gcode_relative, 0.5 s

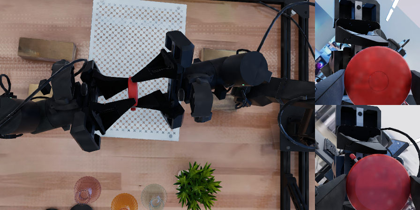R 58 -7 299, -28 93 24, 70 2 71, 51. L 54 7 298, 28 -93 23, -71 -4 70, 51. Camera -4 1 846, 7 -8 -99, 3 -100 8

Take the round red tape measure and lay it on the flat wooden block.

T1 G91 G1 X0.4 Y-0.1 Z-0.6 A0.0 B0.0 C0.0 S38.1
T2 G91 G1 X-1.4 Y1.0 Z0.4 A-0.1 B0.0 C0.0 S79.8
